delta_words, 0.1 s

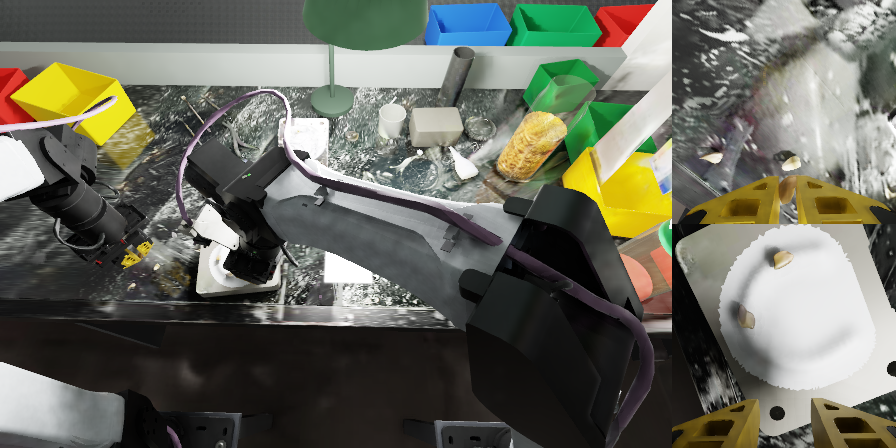R -133 478 201, -31 95 7, 28 2 96, 25. L -352 510 230, 0 100 -2, 61 1 80, 7. Camera 559, -1 87 49, 100 1 0

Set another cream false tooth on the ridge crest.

R right 43 up 11 away 4 tipaway 1 tipleft 1 open 1 L right 18 up 30 near 5 cw 3 close 6
